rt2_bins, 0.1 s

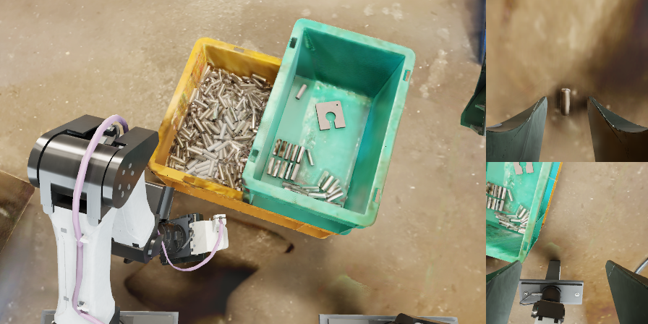R 275 -273 511, 46 2 -89, 2 -100 -1, 87. L 171 137 18, 5 -49 -87, -99 -11 1, 42. Camera 104 8 907, 27 1 -96, 2 -100 -1

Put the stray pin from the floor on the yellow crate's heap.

0 128 128 128 128 128 128 0 126 128 127 129 130 128 255
